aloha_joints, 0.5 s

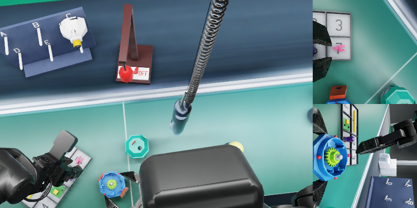R joints 2 -10 77 -62 -2 -27 -27, 166 187 47, 62 74 -26, 77 -64 0, 79. L joints 4 80 -40 -125 60 42 10, 236 301 63, 21 -19 -96, -66 -75 1, 23. Camera 69 50 1217, 29 -3 -96, -11 -99 0
[0.069, 1.400, -0.697, -2.181, 1.055, 0.735, 0.178, 0.25, 0.042, -0.183, 1.343, -1.084, -0.043, -0.478, -0.463, 0.84]

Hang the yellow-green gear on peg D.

[0.009, 1.330, -0.640, -2.437, 1.481, 1.025, 0.623, 0.31, 0.042, -0.183, 1.343, -1.084, -0.043, -0.478, -0.463, 0.70]
